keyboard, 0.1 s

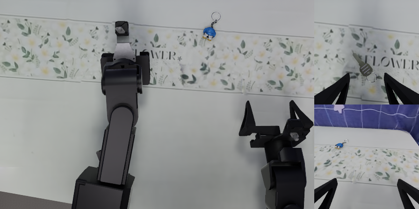R 277 705 55, -1 35 94, 100 -1 1, 99. L -54 733 168, 0 88 48, 100 -2 4, 57. Camera 778, 2 100 8, 100 -2 0

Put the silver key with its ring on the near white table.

R> x1 L> d3 w1 e1 j1 x2
